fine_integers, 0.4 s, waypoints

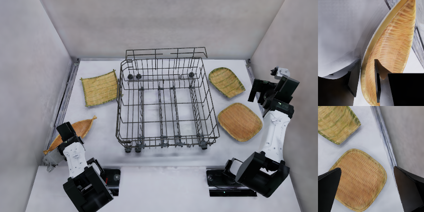R 310 -453 229, 79 -27 -55, -27 -96 7, 91. L 153 452 27, 15 56 -82, 57 63 53, 24. Camera -194 28 952, 53 -1 -85, 0 -100 1
30980,-45272,22925,25913,-3049,13700,9114,15284,45248,2686,-9475,-27961,-9372,2435

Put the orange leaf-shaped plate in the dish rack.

30984,-45272,22935,25911,-3048,13703,9114,15383,44891,2603,-9582,-27956,-9639,0
